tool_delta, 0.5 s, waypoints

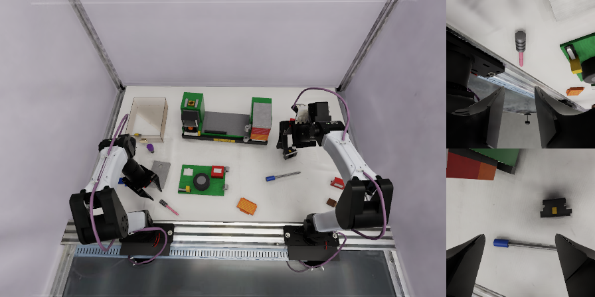R 254 818 489, -32 82 47, 94 24 24, 89. L -260 860 307, 20 97 -15, 60 0 80, 38. Camera 956, 0 87 50, 100 1 0

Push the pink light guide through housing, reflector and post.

R500500500500500500500 L509499583498500500499
